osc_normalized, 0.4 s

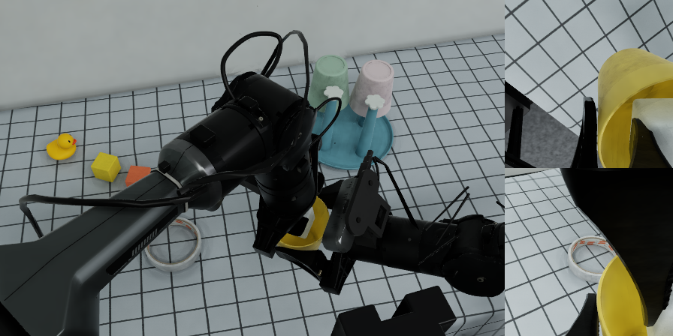R 222 -37 179, 60 69 -40, 79 -60 13, 72. L 219 -33 208, 12 -22 -97, 74 -63 24, 26. Camera -75 100 730, 58 -16 -80, -26 -97 0

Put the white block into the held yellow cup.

[0.000, 0.000, 0.000, 0.000, 0.000, 0.000, -0.31, 0.006, -0.008, -0.071, 0.030, 0.025, -0.001, 0.59]
